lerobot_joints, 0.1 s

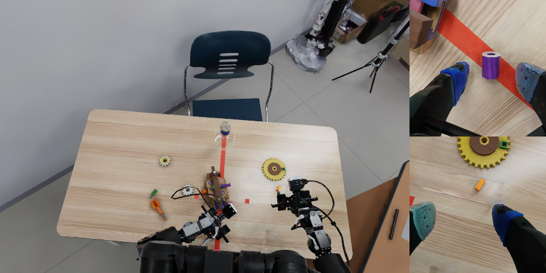R joints -12 54 -6 102 50 0 -39, 300 -244 151, 62 16 -77, 24 -97 0, 50. L joints -14 -18 64 86 -22 9 60, 183 1 18, 17 -20 -96, -76 -65 0, 43. Camera -28 50 1249, 44 3 -90, 9 -100 1
{"right_j1.pos": -12.3, "right_j2.pos": 53.8, "right_j3.pos": -6.2, "right_j4.pos": 102.3, "right_j5.pos": 49.5, "right_j6.pos": -0.3, "right_j7.pos": -39.1, "right_grip.pos": 53, "left_j1.pos": -13.9, "left_j2.pos": -17.8, "left_j3.pos": 64.3, "left_j4.pos": 85.6, "left_j5.pos": -21.6, "left_j6.pos": 9.1, "left_j7.pos": 59.5, "left_grip.pos": 46}

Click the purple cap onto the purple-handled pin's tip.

{"right_j1.pos": -12.3, "right_j2.pos": 53.8, "right_j3.pos": -6.2, "right_j4.pos": 102.3, "right_j5.pos": 49.5, "right_j6.pos": -0.3, "right_j7.pos": -39.1, "right_grip.pos": 54, "left_j1.pos": -13.8, "left_j2.pos": -17.5, "left_j3.pos": 64.3, "left_j4.pos": 84.4, "left_j5.pos": -21.6, "left_j6.pos": 8.9, "left_j7.pos": 58.6, "left_grip.pos": 40}
